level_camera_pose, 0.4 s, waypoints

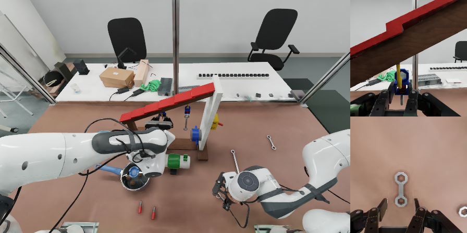R 291 890 115, 5 100 -4, 58 0 81, 53. L -75 611 501, 4 14 99, 100 1 -4, 28. Camera 930, 0 78 63, 100 0 0
R573723279505600496558500581053 L481653375504514599600501496028

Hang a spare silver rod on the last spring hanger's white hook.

L481652375503514599600500497000
